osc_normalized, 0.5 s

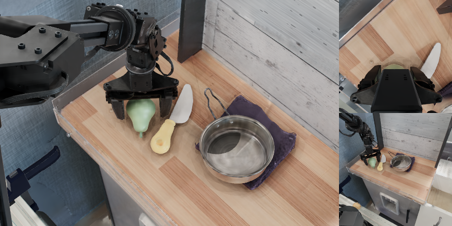R 273 155 22, -3 -1 -100, 82 -57 -2, 51. Camera 38 -185 609, 36 43 -83, 76 -64 0

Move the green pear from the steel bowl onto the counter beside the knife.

[0.005, -0.007, 0.000, -0.008, -0.015, -0.015, -0.15]
